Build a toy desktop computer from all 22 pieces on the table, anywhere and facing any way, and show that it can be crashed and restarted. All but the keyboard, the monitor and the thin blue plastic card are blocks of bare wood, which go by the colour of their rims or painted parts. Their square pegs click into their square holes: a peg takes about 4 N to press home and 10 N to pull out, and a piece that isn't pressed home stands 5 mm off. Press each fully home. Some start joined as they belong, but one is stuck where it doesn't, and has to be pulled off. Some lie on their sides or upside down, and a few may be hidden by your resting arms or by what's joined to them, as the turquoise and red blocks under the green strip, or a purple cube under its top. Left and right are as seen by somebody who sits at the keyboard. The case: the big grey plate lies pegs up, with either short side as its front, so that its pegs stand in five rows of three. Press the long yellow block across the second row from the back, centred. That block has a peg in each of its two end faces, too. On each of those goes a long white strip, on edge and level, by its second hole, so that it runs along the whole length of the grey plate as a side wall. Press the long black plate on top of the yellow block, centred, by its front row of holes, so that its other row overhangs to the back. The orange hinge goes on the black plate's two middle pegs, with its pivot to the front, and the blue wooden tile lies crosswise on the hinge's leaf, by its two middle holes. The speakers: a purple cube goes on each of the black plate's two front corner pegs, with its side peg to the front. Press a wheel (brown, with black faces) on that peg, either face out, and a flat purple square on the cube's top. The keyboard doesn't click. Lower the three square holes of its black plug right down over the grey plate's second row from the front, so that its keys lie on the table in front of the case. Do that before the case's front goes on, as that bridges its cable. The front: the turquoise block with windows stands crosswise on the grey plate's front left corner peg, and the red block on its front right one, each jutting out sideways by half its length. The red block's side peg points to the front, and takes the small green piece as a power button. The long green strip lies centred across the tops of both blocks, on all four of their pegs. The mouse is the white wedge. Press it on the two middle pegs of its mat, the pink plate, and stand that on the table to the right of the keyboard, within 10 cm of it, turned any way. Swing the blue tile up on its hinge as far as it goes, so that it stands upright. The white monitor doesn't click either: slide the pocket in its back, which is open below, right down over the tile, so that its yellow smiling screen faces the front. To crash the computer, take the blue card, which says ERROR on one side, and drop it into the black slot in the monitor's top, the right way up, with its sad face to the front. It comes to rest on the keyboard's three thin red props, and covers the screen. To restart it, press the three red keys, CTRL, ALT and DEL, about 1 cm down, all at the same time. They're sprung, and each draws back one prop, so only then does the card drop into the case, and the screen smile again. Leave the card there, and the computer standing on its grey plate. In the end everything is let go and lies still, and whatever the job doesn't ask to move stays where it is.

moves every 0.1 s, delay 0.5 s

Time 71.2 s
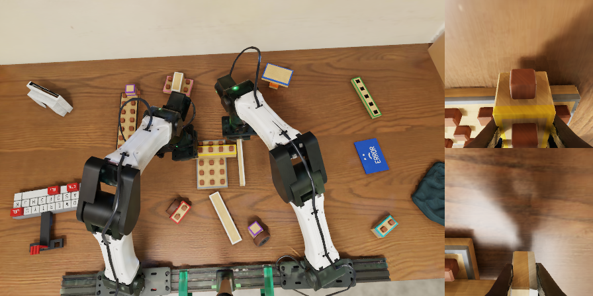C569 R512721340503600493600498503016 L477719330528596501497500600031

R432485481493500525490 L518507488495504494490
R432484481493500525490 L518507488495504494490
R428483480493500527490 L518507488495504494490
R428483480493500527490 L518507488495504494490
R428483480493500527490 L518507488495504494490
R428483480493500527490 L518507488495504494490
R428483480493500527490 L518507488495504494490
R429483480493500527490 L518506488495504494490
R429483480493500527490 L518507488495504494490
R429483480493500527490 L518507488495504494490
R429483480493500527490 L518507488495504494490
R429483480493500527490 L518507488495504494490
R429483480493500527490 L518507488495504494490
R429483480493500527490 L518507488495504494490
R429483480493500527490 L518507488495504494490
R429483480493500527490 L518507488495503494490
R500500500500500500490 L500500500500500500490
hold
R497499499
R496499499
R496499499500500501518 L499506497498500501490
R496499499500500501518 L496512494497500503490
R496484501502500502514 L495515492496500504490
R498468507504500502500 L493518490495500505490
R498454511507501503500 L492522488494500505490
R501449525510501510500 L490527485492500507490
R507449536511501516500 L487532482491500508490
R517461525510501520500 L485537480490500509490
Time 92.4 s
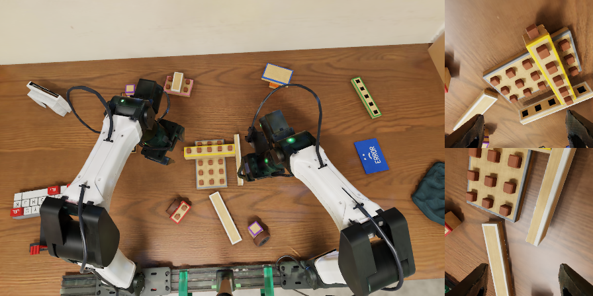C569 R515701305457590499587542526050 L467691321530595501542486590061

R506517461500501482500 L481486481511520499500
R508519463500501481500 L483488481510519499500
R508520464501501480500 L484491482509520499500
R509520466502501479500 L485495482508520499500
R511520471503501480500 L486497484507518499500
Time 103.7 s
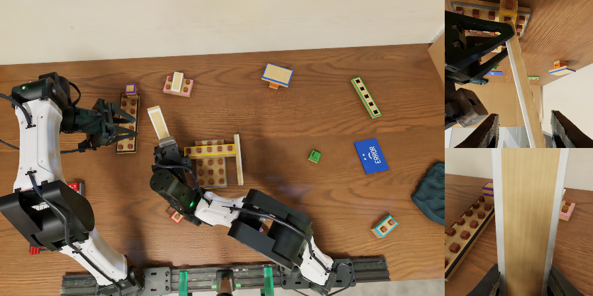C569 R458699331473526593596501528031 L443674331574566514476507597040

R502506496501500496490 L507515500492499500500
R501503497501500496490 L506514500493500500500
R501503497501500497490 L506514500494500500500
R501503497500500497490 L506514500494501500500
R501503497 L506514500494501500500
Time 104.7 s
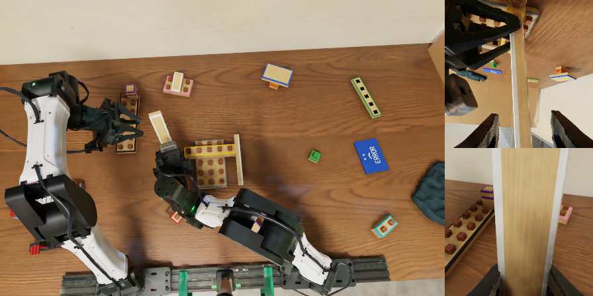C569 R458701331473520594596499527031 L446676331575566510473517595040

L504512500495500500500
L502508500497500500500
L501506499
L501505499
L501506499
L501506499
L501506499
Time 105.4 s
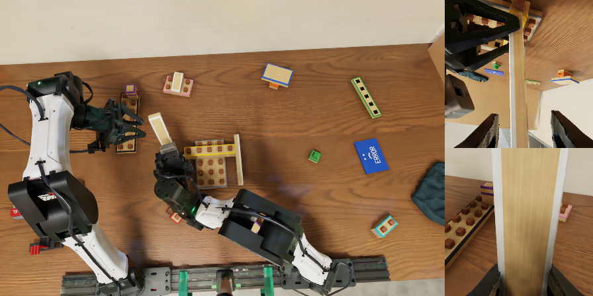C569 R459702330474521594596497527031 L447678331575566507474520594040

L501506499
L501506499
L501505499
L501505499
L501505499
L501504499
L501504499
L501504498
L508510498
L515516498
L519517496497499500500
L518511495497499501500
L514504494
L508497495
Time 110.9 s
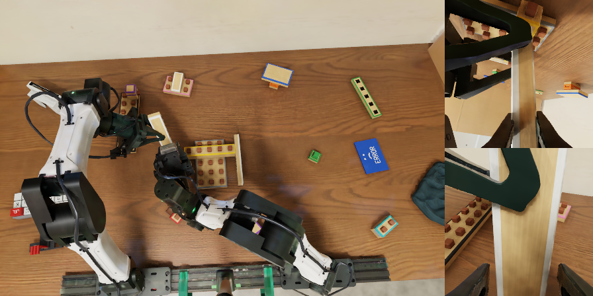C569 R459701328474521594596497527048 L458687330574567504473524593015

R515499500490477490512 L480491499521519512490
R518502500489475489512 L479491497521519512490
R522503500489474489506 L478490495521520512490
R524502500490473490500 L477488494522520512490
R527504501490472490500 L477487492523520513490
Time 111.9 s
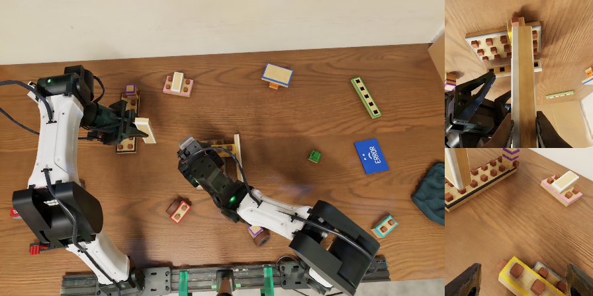C569 R477696324451548573577484562060 L449677328562579504507490599015

R512488508498479499500 L483496489514514509490
R516491506495476496500 L482499488515515510490
R521494509494474494500 L480505489516518511490
R519497512495473495500 L480508489516519512490
R512506509494471494500 L481512490515520512490
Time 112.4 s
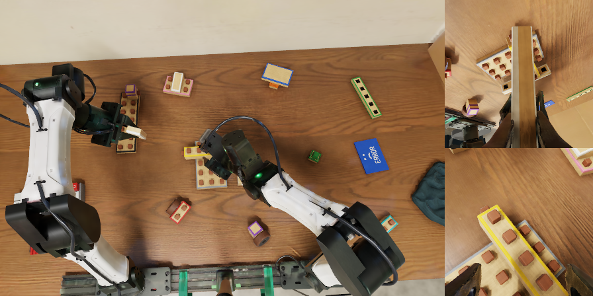C569 R492701326446566552558484580060 L444674327553584508528473592015

R510511508493471493500 L482513490515520512490
R504512508494472494500 L484510491516521512490
R500512509495473494500 L486506491517521513490
R494515507497479497500 L488503493515517511490
R491517507499486500500 L490502493511513509490
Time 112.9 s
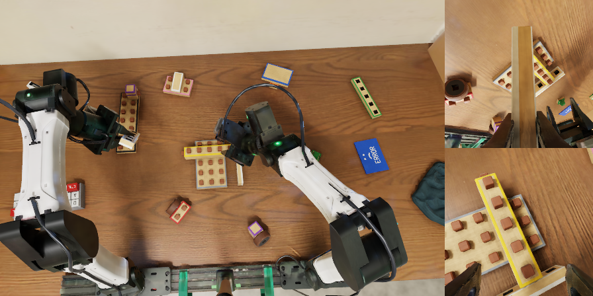C569 R503698328445577530536489593060 L440674324546588514549462578015

R492517504498491501500 L491502495508510507490
R492517502496494501500 L492503496506508505490
R492517502496496501500 L493503496506507505490
R491517501496496501500 L493502496506506505490
R490518501495496501500 L493502495506506505490
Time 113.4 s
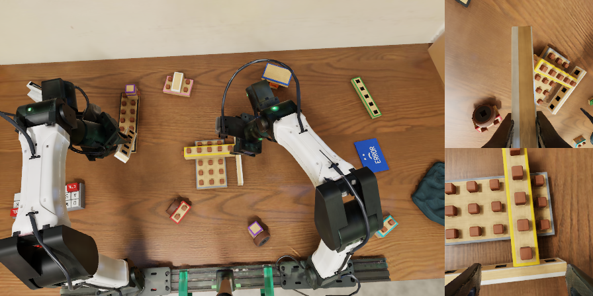C569 R506701330450586507506495600060 L437677322539590521570457557015

R491516501496497501500 L494501496505504504490
R493513501496498502500 L494502496503503503490
R494511500496499502500 L494502496502502502490
R495511500496499502500 L495502496502501502490
R495511500496499502500 L495502496
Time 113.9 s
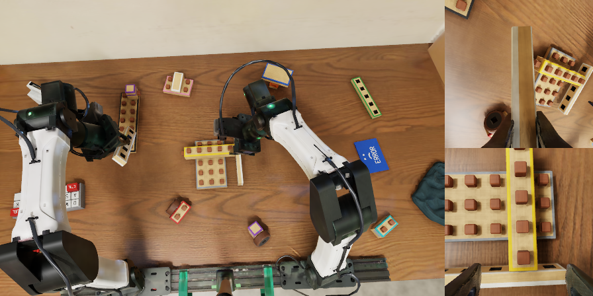C569 R505704330451587504500495600060 L436677322536590523577457547015

R495511500496499502500 L495502496
R495511500496499502500 L495502496
R495511500496499502500 L495502497
R495509500497499502500 L495502497
R496504501 L495502497
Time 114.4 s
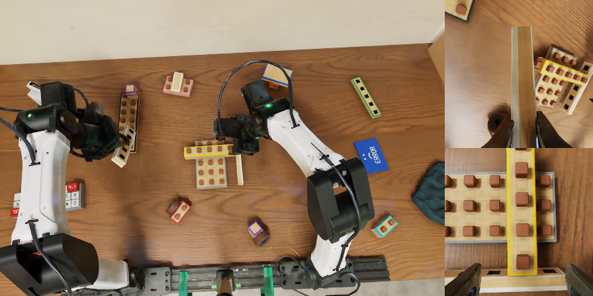C569 R505705330451587503499495600060 L436677322536590524579457544015

R497500501 L495502496
R497499502 L495502496
R497499502 L495501497
R498499502 L495501498
R498500501 L495501498
R498500501 L495501498
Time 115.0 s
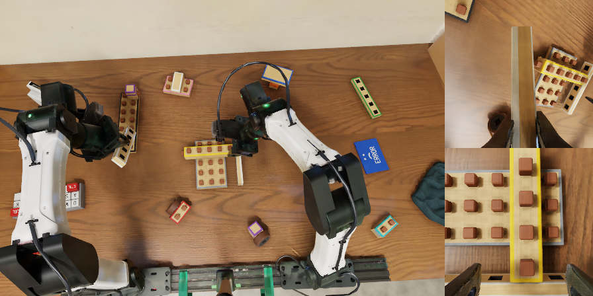C569 R504708330450587500498499600060 L436677322536590524579457544015

R498500501 L495501498
R498500501 L496500498
R498500501 L498500499
R498500501
R498500501
hold
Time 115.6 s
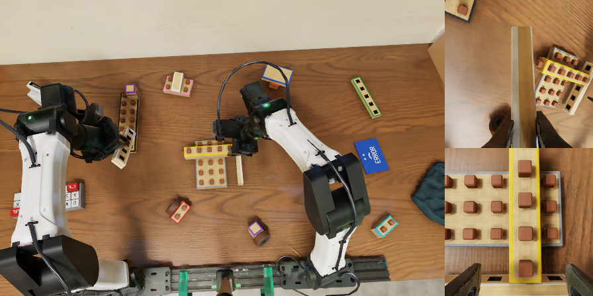C569 R504707330450587500498498600060 L436677321535590525579457544015

hold
hold
hold
hold
hold
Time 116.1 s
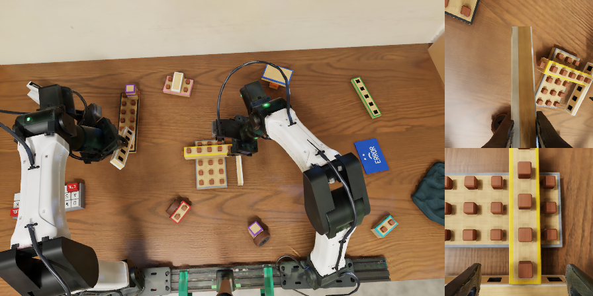C569 R504707330450586500498499600060 L435677321535590525580458543015

R495508501
R490516501
R489522498498499499500
R492523495496500498500
R495520495497501498500
R498513496498502498500
R500512495497502498500
R501515494497502498500
R501517494497501498500
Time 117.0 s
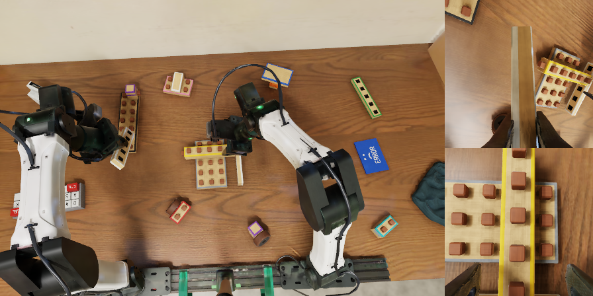C569 R499711332448586501495496600060 L435677321534590525580458543015

R501517492496501497500
R501517492496501497500
R501516493496501497500
R503513494497502497500
R504510494497502498500
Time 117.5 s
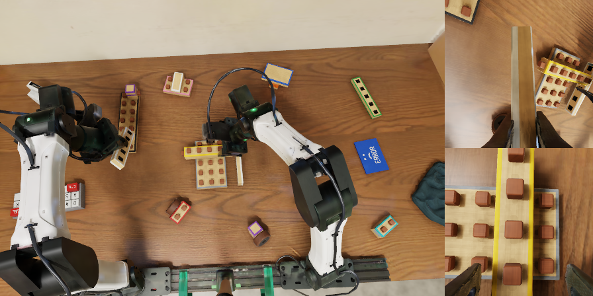C569 R496714332448585501495495600060 L435677321534590525580458543015

R505507495498502498500
R505508494497502497500
R506508494497502497500
R506508494497502497500
R506508494497502497500
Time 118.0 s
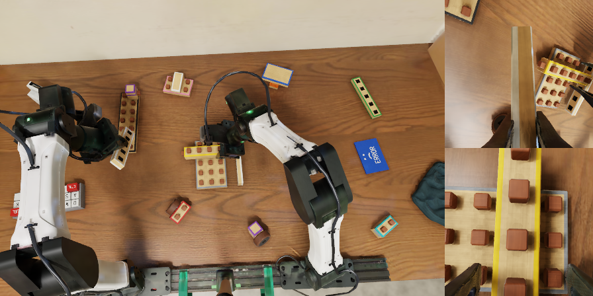C569 R495718332448585500494497600060 L435677321534590525580458543015

R506508494497502497500
R506508494497502497500
R505507494498501498500
R504506495
R503503497
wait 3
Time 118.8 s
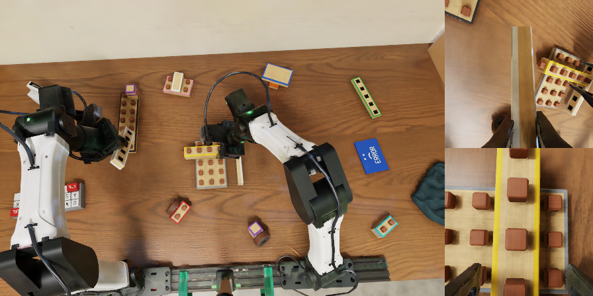C569 R495718331449586499495498600060 L435677321534590525580458543015

hold
R501499501500500500460
R500498501500500500460
R500498501500500500461
R500498501500500500468
R500498501500500500468
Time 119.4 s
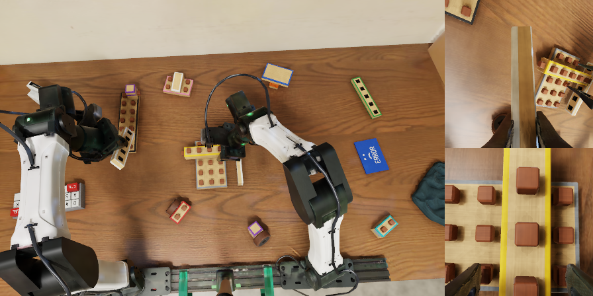C569 R496720330450586498495499600060 L435677321534590525580458543015

R500498501500500500468
R500498501
R500498501
R500498501
R500498501
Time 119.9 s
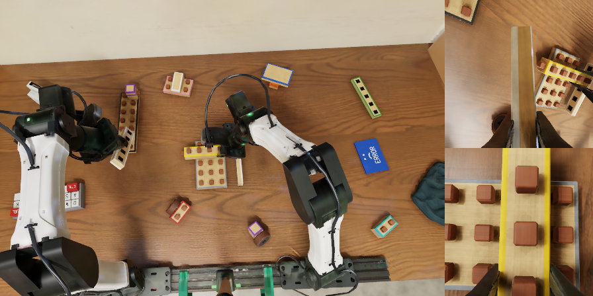C569 R496720330450586498495499600032 L435677321534590525580458543015

R500498502
R500498502
R500498502
R500498502
R500498502
R500498502
R500498502
R499498502
R499498502
R499498502
R499498502
R499498502
R499499502
R499499501
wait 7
R502505498499500498490 L501499500505502505490
R506511497498501496490 L503499500509503511490
R509516495497501494490 L510498499512505515490
R512522493496501493490 L517499498512506517490
R514527491495501491490 L523507498512506517490
R517532489494502489490 L525514499511504517490
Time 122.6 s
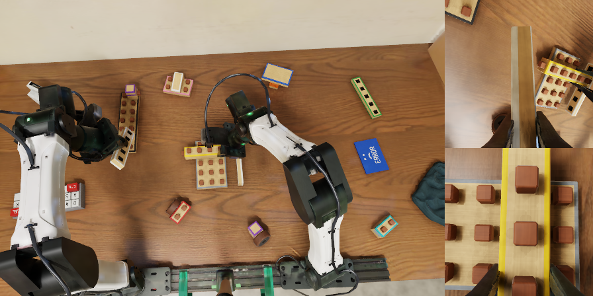C569 R496720330450587498495499600032 L435677321534590526580458543015

R519536487493502488490 L525525498509502516490
R521539486493502487490 L524532498509500516490
R522541485492502486490 L517530497506499513490
R522541485492502486490 L512532497505498513490
R522540485492502486490 L511533500507498512490
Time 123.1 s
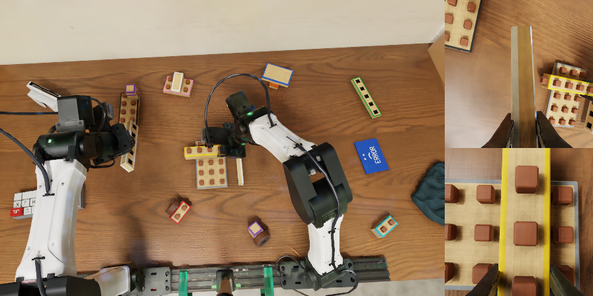C569 R496720330450587498495499600032 L441677323519588543590467527015

R522540485492502486490 L513537498507499512490
R522540485492502486490 L511540497506499512490
R522540485493503486490 L510541498506499512490
R522541485493503486490 L507540498505499511490
R522541484492503486490 L506543496503499512490
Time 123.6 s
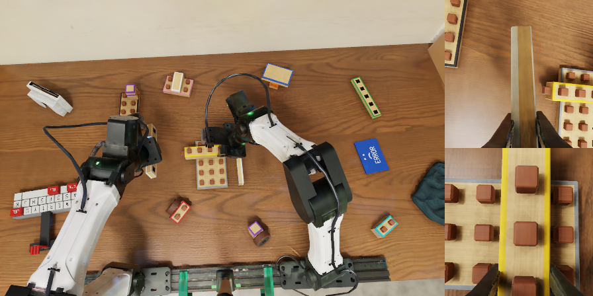C569 R496720330450587498494499600032 L451688324508583555596480517015

R522541483492503486490 L504540496503499513490
R522541484492503486490 L504536496503500512490
R522541484492503486490 L501527496502499510490
R522541484492503486490 L502523496500499508490
R522541484492503486490 L504519498499499507490
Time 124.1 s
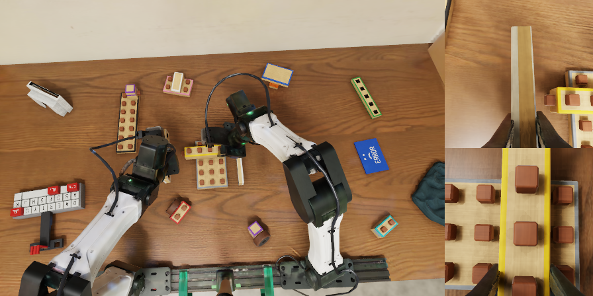C569 R496720330450587498494499600032 L457702324500575566599490512015

R522541484492503486490 L506519498499500506490
R522541484492503486490 L506518497499500505490
R522541484492503486490 L505516496499499504490
R522541485492503486490 L505516496499499504490
R522541485492503486490 L505516497499499503490
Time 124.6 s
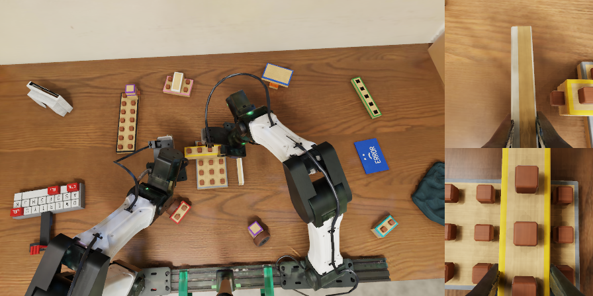C569 R496720330450587498494499600032 L460712324494571570599498511015

R522540485493503486490 L505516497498499503490
R522540485493503486490 L503514496498499503490
R522541484492503486490 L503511497
R522541484492503486490 L502509497
R522541484492503486490 L501509497
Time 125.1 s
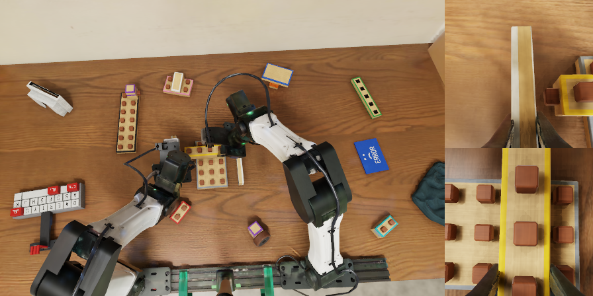C569 R496720330450587498494499600032 L462715325492570571600501510015

R522541484492503486490 L501509497
R522540484492503486490 L501509497
R522541484492503486490 L501509497
R522540485493503486490 L501509496
R522541485492503486490 L501509496
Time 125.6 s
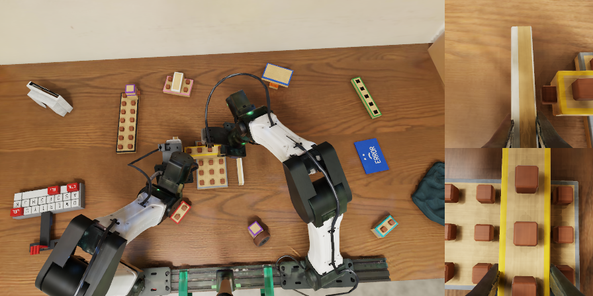C569 R496720330450587498494499600032 L463717325491570571600503509015

R522541484492503486490 L501507497
R522540485492503486490 L501505498
R522540485493503486490 L501505498
R522541485493503486490 L501505498
R522541484492503486490 L501505498
R522541484492503486490 L501505498
R522541484492503486490 L501504499
R522541484492503486490 L501502499
R522541484492503486490
R522540484492503486490
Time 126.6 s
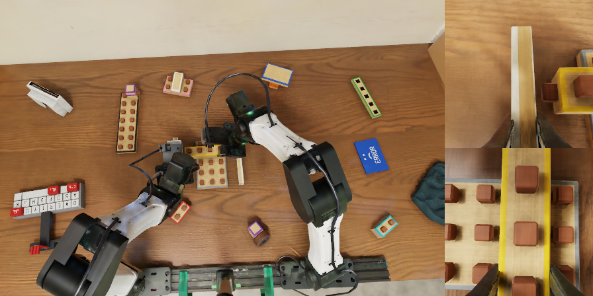C569 R496720330450587498494499600032 L463718324491570571599503510015

R522541484492503486490
R522540485493503486490
R522540485493503486490 L501500502500501497490
R522541484492503486490 L502500503500501495490
R522541484492503486490 L502501503499501496490
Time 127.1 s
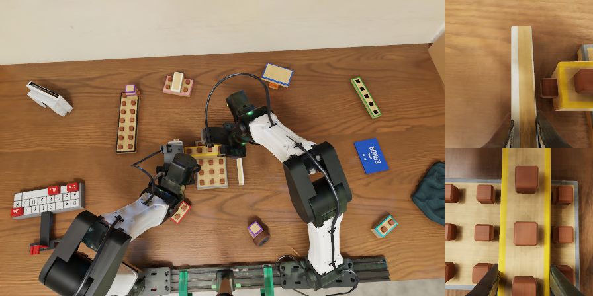C569 R496720330450587498494499600032 L463719324490571570599504510015

R522541484492503486490 L501502500498501497490
R522541484492503486490 L510503498498505495490
R522541484492503486490 L519503496497508493490
R522540484492503486490 L518503495497508495490
R522541484492503486490 L517502495498507496490
R522541485493503486490 L515502497498506495490
R522540485492503486490 L512502499497506493490
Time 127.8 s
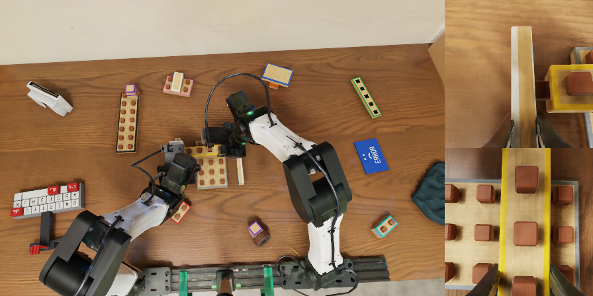C569 R496720330450587498494499600032 L464719324492570571600502509015

R522541484492503486490 L512503500497506492490
R522540485493503486490 L511503500496506491490
R522541485492503486490 L511503498496506493490
R522541484492503486490 L509503496497505496490
R522540484492503486490 L512502494498505498490
R522541484492503486490 L514501493498505500490
R522540485493503486490 L512500494499505500490
R522541485492503486490 L512499496500504500490
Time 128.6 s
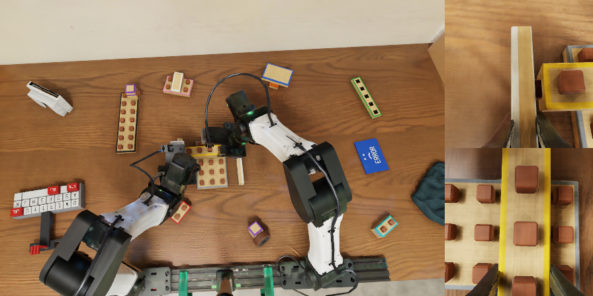C569 R496720330450587498494499600032 L466719324496571570600499507015

R522541484492503486490 L509499499499504497490
R522541485492503486490 L506499502498504494490
R522541485492504486490 L506501502497504492490
R522541485492503486490 L507502502496505490490
R522541485492503486490 L508503499496505492490
R522540485493503486490 L508503497496505495490
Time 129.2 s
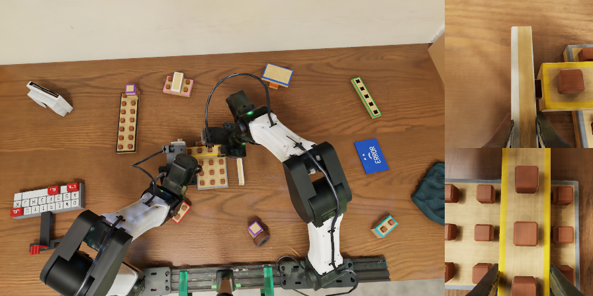C569 R496720330450587497494500600032 L466719324494570571600501507015

R522540485493503486490 L510503495497505498490
R522541484492503486490 L513502493498505500490
R522541484492503486490 L512501493499505502490
R522541484492503486490 L511501495498505499490
R522541484492504486490 L510501498498505496490
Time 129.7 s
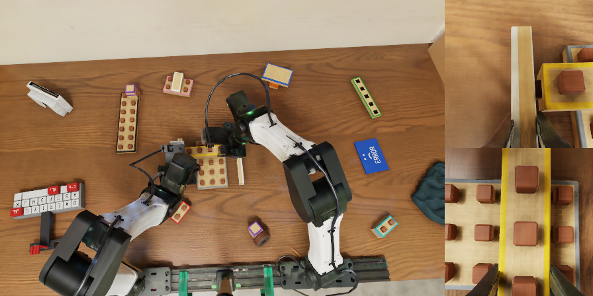C569 R496720330450587497494500600032 L466719324497571570600498507015

R522541484492504486490 L510501499498505495490
R522541484492504486490 L510501498497505495490
R522541484492504486490 L510501498497505495490
R522541484492504486490 L510501499497505495490
R522541484492504486490 L510501498498505495490
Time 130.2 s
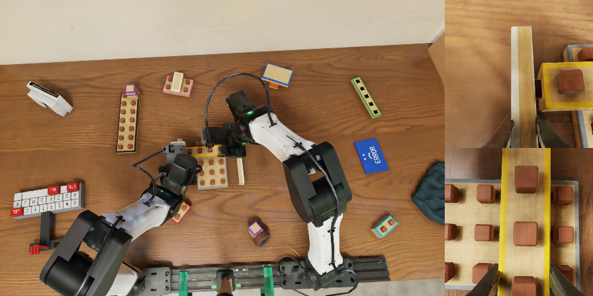C569 R496720330450587497493500600032 L466719324495571571600500507015

R522541484492504486490 L510501498498505495490
R522541484492504486490 L510501498497505495490
R522541484492504486490 L510501498497505495490
R522541484492504486490 L510501498498505495490
R522541484492504486490 L510501498498505495490
R522541484492504486490 L510501498498505495490
R522541484492504486490 L510501498498505495490
R522541484492504486490 L510501498497505495490
R522541484492504486490 L510501498497505495490
R522541484492504486490 L510501498498505495490
R522541484492504486490 L510501498498505495490
R522541484492504486490 L510501498498505495490
R522541484492504486490 L510501498498505495490
R522541484492504486490 L510501498498505495490
R522541484492504486490 L510501498497505495490
R522541484492504486490 L510501498498505495490
R521539485493503487490 L517500500499506495490
R520537486493503487490 L524499502499506495490
R519535487493503488490 L526498500499508494490
R518534488494503489490 L529497498499510493490
R517532488494503489490 L533496499498512491490
R517531489494503489490 L537496499498513491490
R516530489494503490490 L539496500498514490490
R516530489494502490490 L540495500498514490490
R515529490495502490490 L542495498498515489490
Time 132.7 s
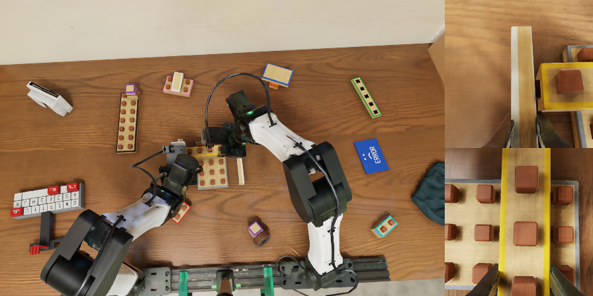C569 R496720330450587497493500600032 L466719324494570571600500508015

R514527491495502491490 L544494496498516488490
R514527491495502491490 L545493495497517487490
R513525492495502492490 L547494496497517487490
R512523492496502492490 L549494498497517487490
R511523492496502492490 L549494498497517487490
R511523492496502492490 L548494498497517488490
R511523492496502492490 L547494498497517488490
R511523492496502492490 L547494498497517488490
R511523492496502492490 L547493498497517488490
R511523492496502492490 L547493498497517488490
R511523492496502492490 L547493498497517488490
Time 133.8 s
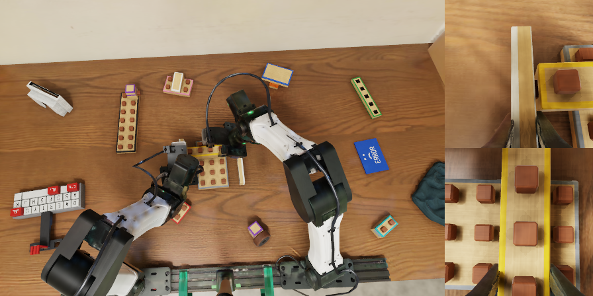C569 R497720330450587497493500600032 L467719324495570571600499508015

R511523492496502492490 L547493498497517488490
R510521493496501493490 L551494498497516490490
R510519494496501494490 L555494498497515491490
R509518494497501494490 L554494498497515491490
R507519493497501494490 L549494496497514486490
R505519493497501494490 L545493494497514481490
R505519493497501494490 L546493495497518481490
R505519493497501494490 L547492496498523481490
R505519493497501494490 L545492494497524486490
R503519492497501494490 L542493491497523492490
R503519492497501494490 L542493491497521491490
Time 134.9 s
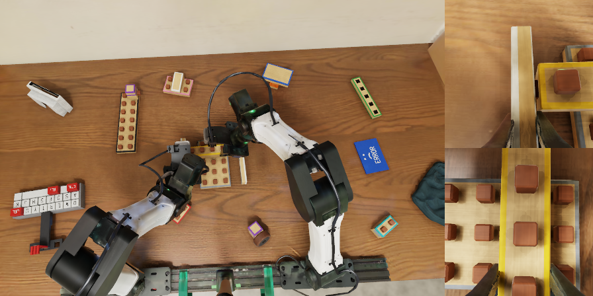C569 R498720331451587497493500600032 L469719324492570571600502509015

R503519492497501494490 L542492492497520490490
R503519492497501494490 L541492492497519490490
R503519492497501494490 L542492492497519489490
R503519492497501494490 L542492492497519489490
R503519492497501494490 L542492492497519489490
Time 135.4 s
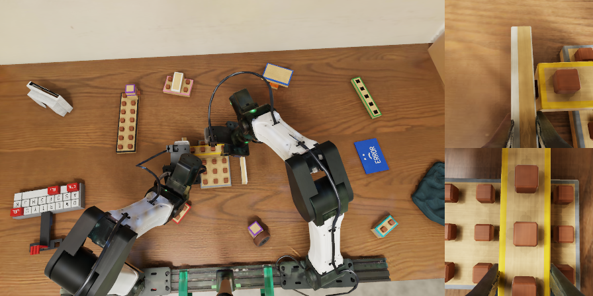C569 R499720331451587497494500600032 L469719325496569572600499506015

R503519492497501494490 L542492492497519489490
R503519492497501494490 L541492492496519489490
R502516493497501495490 L532494494497514492490
R502513494498500496490 L524496495498511494490
R502511495498500497490 L519496496498509495490
R501510496498500497490 L514497497499506496490
R501508497 L511498498499504497490
R501507497499500498490 L507499498499503498490
R501506497 L505499499500502499490
R500505498 L502500500500500500490
R500504498 L499500500500499500490
R500504498499501499490 L499501500
R500504498 L501500500500500500514
R500504498 L501500500500500500507
R500504498
R500504498
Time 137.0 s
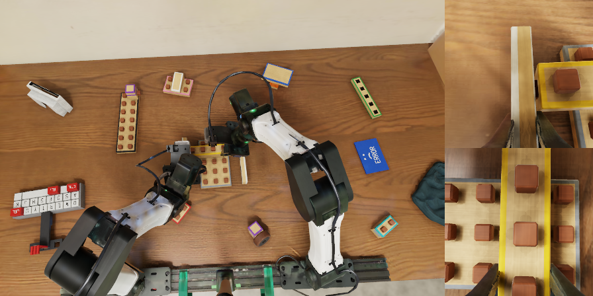C569 R499720331452587497494500600032 L469719325495569572600500506015

R500504498
R500504498
R500504498
R500504498 L500500500
R500504498 L499500499499500501500
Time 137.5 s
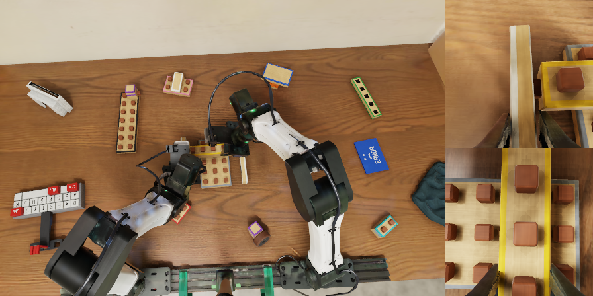C569 R499720331452587497494500600032 L469719325495569572600500507022

R500504498
R500504498
R501504497
R501504497 L501499500
R501503497 L501498501
R501504497 L501497502
R501504497 L501497503501500499478
R501504497 L501497503501500499478
